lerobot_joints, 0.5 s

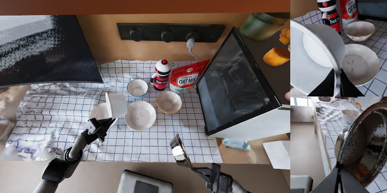R joints 4 60 -27 -93 28 -41 -59, 385 -143 124, 12 97 -21, 99 -9 14, 2. L joints 32 44 17 -126 21 4 -31, 496 241 176, 82 -51 -26, -56 -81 -17, 7. Torso joints 679. Base. Camera 374 57 695, 47 11 -88, 23 -97 0
{"right_j1.pos": 4.1, "right_j2.pos": 60.4, "right_j3.pos": -27.5, "right_j4.pos": -92.9, "right_j5.pos": 28.4, "right_j6.pos": -41.4, "right_j7.pos": -59.0, "right_grip.pos": 2, "left_j1.pos": 32.1, "left_j2.pos": 43.7, "left_j3.pos": 17.0, "left_j4.pos": -125.7, "left_j5.pos": 21.2, "left_j6.pos": 3.8, "left_j7.pos": -30.7, "left_grip.pos": 8, "t1.pos": 678.6, "forward.pos": 0.0, "left.pos": 0.0, "turn_left.pos": 0.0}

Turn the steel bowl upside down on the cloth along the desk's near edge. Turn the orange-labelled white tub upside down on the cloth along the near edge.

{"right_j1.pos": 7.1, "right_j2.pos": 53.6, "right_j3.pos": -26.3, "right_j4.pos": -84.0, "right_j5.pos": 51.0, "right_j6.pos": -41.5, "right_j7.pos": -76.6, "right_grip.pos": 0, "left_j1.pos": 41.7, "left_j2.pos": 36.2, "left_j3.pos": 17.2, "left_j4.pos": -121.1, "left_j5.pos": 31.1, "left_j6.pos": -16.1, "left_j7.pos": -39.5, "left_grip.pos": 0, "t1.pos": 678.6, "forward.pos": -0.1, "left.pos": 0.0, "turn_left.pos": 0.0}
